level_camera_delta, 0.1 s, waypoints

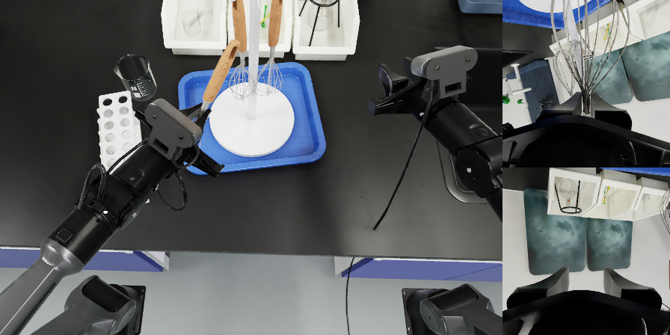R 243 503 395, -29 31 91, -95 -1 -31, 39. L -83 552 341, 49 27 83, -79 -25 56, 10. Camera 807, 1 92 40, 100 -1 0

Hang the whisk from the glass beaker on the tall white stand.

R501500500500499500501 L580471496500520453490
